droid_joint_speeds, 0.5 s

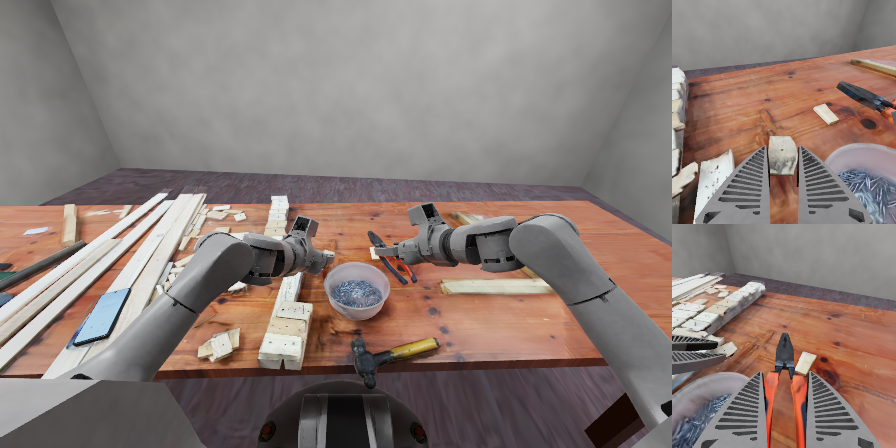R joints -73 -35 -11 -123 53 -66 -12, 370 -118 123, 72 37 -59, 44 -90 -2, 57. L joints 70 27 23 -116 -46 59 20, 392 60 78, 75 -32 -58, -39 -92 0, 38. Base. Camera -241 27 580, 85 0 -53, 0 -100 1

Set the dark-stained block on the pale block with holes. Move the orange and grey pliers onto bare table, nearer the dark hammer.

[-0.86, -1.13, 0.70, 0.33, -0.16, 1.03, 1.64, 0.86, -0.52, -0.54, 0.39, 0.75, 0.21, -0.12, 0.08, 1.00, 0.000, 0.000, 0.000]
